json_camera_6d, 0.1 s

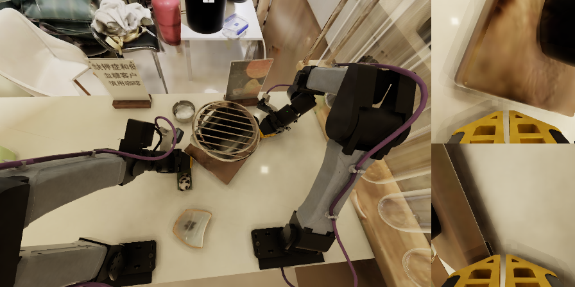R 156 -31 623, -67 55 49, 62 6 78, 0. L -84 60 565, 69 11 72, 72 -10 -68, 0. Camera 563, 6 -41 -91
{"right": {"position": [0.156, -0.031, 0.623], "rotation": [-0.402, -0.832, 0.383, 0.620, 0.060, 0.782], "gripper": 0.000}, "left": {"position": [-0.084, 0.060, 0.565], "rotation": [0.004, -0.989, 0.147, 0.724, -0.098, -0.682], "gripper": 0.000}}

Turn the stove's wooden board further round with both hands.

{"right": {"position": [0.149, -0.027, 0.611], "rotation": [-0.363, -0.853, 0.375, 0.626, 0.075, 0.776], "gripper": 0.000}, "left": {"position": [-0.082, 0.038, 0.567], "rotation": [-0.035, -0.990, 0.137, 0.713, -0.121, -0.690], "gripper": 0.000}}
